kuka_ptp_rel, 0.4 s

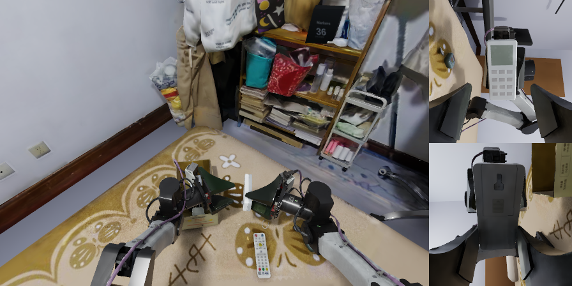R joints 5 67 28 32 -56 83, 266 -44 249, 47 88 -7, -2 -7 -100, 50. L joints -9 81 32 48 56 -90, 292 19 245, 41 -91 -1, 2 0 100, 86. Camera -91 64 866, 70 0 -72, -1 -100 -1

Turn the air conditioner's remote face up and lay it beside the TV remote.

R: PTP_REL {A1 -0.01, A2 -0.18, A3 -0.14, A4 0.44, A5 -0.48, A6 0.04}
R: GRIP(7.9)
L: PTP_REL {A1 -1.70, A2 0.86, A3 0.45, A4 0.70, A5 -1.90, A6 -1.01}
L: GRIP(86.7)
